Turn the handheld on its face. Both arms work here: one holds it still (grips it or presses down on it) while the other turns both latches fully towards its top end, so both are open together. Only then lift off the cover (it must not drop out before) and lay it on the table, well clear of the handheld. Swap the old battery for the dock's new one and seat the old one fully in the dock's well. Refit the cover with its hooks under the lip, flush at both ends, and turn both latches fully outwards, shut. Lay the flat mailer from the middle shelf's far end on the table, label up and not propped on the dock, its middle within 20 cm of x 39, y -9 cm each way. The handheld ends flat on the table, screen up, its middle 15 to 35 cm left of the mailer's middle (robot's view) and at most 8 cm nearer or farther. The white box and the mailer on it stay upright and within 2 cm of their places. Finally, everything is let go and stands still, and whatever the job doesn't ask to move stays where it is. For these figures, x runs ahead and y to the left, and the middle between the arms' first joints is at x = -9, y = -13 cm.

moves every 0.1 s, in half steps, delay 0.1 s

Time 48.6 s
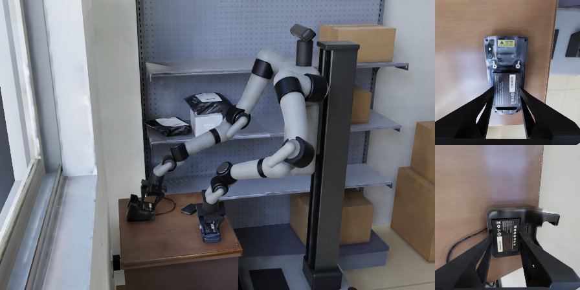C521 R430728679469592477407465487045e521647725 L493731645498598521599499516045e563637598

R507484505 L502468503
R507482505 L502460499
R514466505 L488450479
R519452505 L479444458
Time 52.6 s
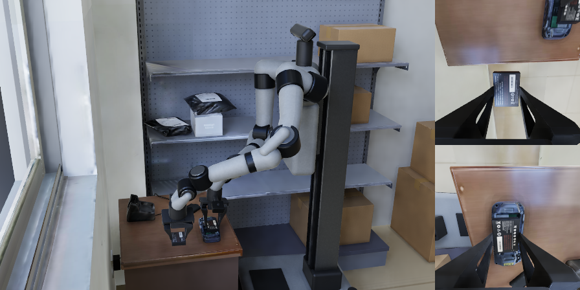C521 R495728643493598481402490485045e547664721 L467713598497598521599500516045e553628597

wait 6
R494504499
R488506497500500497490
R493508498
R499508498
R502508499
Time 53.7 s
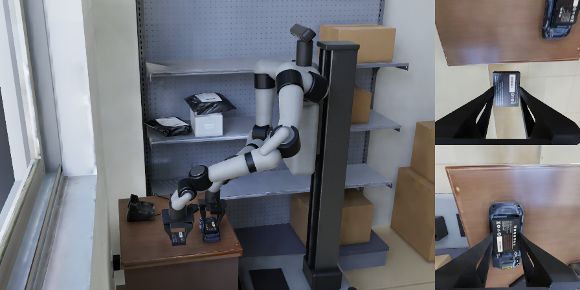C521 R494730643494598481402491485045e547664720 L467713598497598521599500516045e553628597

R503508500
R508506501
R510506503
R504506502
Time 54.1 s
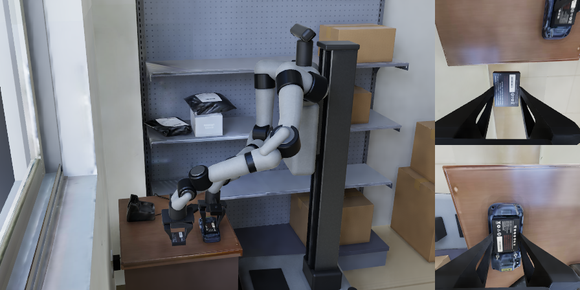C521 R494731643494598481402491485045e547664720 L467713598497598521599500516045e553628597

R497504500
R496504501
R493502501
R498504504
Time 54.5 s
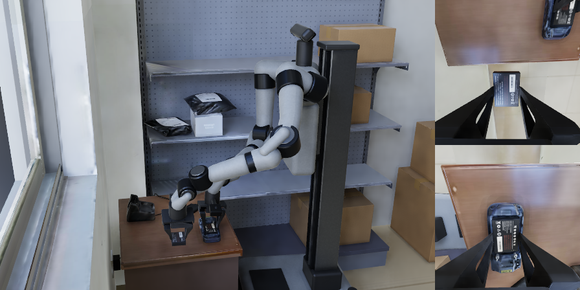C521 R494731642495598481401492485045e547664720 L467713598497598521599500516045e553628597

R505508506
R508508507
R506506511
R505508516
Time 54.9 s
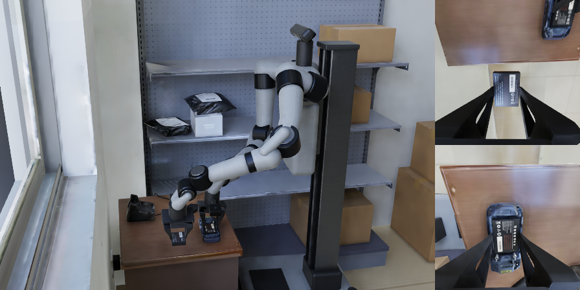C521 R494731643494598480401491485045e547664720 L467713598497598521599500516045e553628597

R504508515
R503506510
R501504507
R501504507
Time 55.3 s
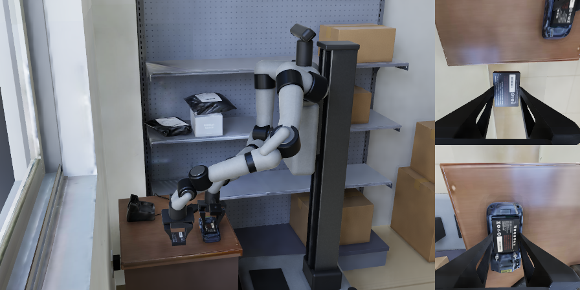C521 R493731643494598480402491485045e547664721 L467713598497598521599500516045e553628597

R501504507
R501504507
R501504507
R501504507
R502504506
R502504506
R502504506
R501504504
R501504504
R501504504
R502504503
R502504503
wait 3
R500498500500500500514
R499494496500500500512
R501492494500500500512
R503492495
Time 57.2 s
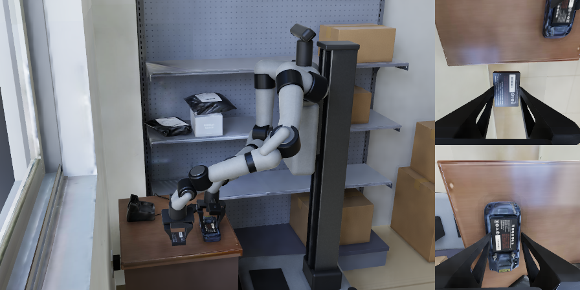C521 R493731644494598481402491485056e546664721 L467713598497598521599500516045e553628597

R503474495497500490500
R502454496494500482500
R485450514484508490500 L489502529498500504490
R469454529477518500500 L482502558498500507490
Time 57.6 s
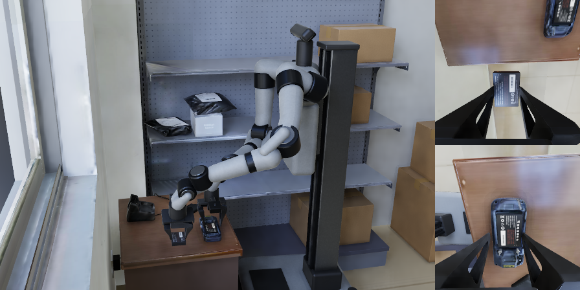C521 R493727647502597478401499487059e546665724 L467713599497598520599500517045e553628597

R483476524484514502500 L485504552499502506490
R497492522487514503500 L480502549501500507490
R489486524481518505500 L475502553499498508490
R473478531479522506500 L471498563499500511490
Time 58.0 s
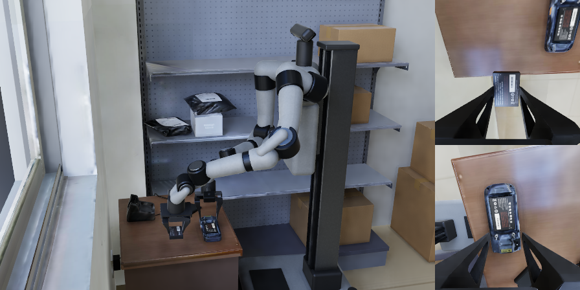C521 R491725655499595469400499499059e551667732 L463713610493598519599504516045e552630599

R478486537481520505506 L470500575500502510490
R485484530478518507506 L468498573500500510490
R482484532481520508500 L469496565499500511490
R482484535479520506500 L467496569500500513490
